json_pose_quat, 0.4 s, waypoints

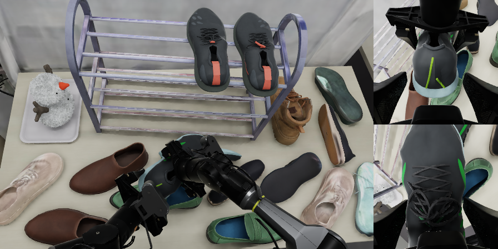R 264 -51 216, 31 30 -90, -75 -51 -42, 95. L 195 17 253, 64 -40 -65, -74 -54 -39, 99. Camera -3 6 1046, 43 -10 -90, -5 -99 9
{"right": {"position": [0.264, -0.051, 0.216], "rotation": [0.208, -0.866, 0.449, -0.071], "gripper": 0.095}, "left": {"position": [0.195, 0.017, 0.253], "rotation": [0.003, 0.773, -0.477, 0.418], "gripper": 0.099}}

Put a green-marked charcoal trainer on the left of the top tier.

{"right": {"rotation": [0.207, -0.866, 0.450, -0.071], "gripper": 0.054}, "left": {"position": [0.224, -0.003, 0.224], "rotation": [0.009, 0.773, -0.476, 0.419], "gripper": 0.100}}
